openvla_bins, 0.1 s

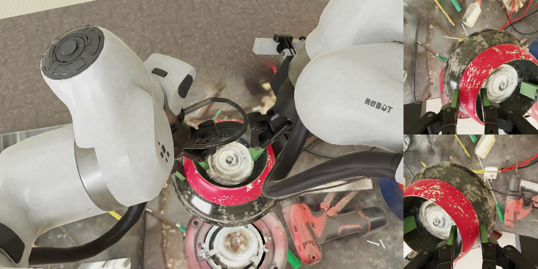R 103 24 775, -30 56 77, 91 -8 41, 31. L -16 49 761, 31 38 87, 91 -39 -16, 30. Camera 973, 0 -47 -88

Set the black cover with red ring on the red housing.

129 136 124 128 127 128 1 129 136 124 129 129 128 0
